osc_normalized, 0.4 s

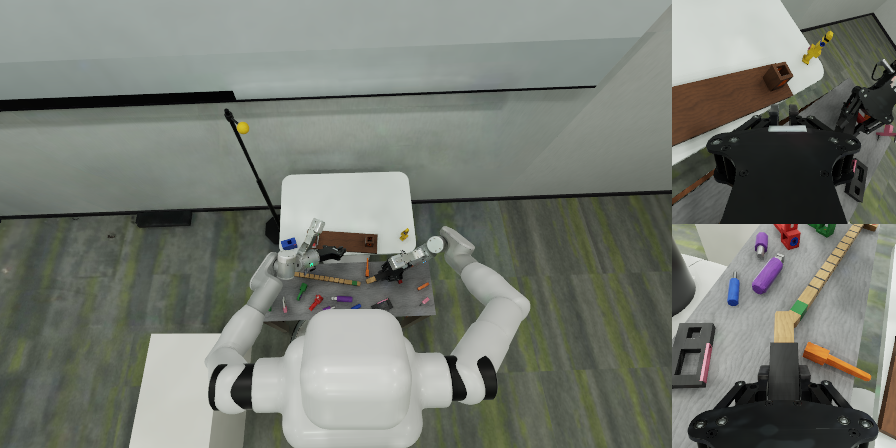R 342 -158 88, -22 70 -68, 94 33 4, 24. L 427 1 154, 36 -71 -61, -55 -68 47, 10. Camera 37 14 1368, 38 0 -93, -4 -100 -2

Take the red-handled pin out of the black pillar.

[0.106, 0.183, 0.403, 0.296, -0.084, -0.316, 1.00, -0.422, -0.052, 0.348, -0.341, 0.213, -0.028, 0.16]
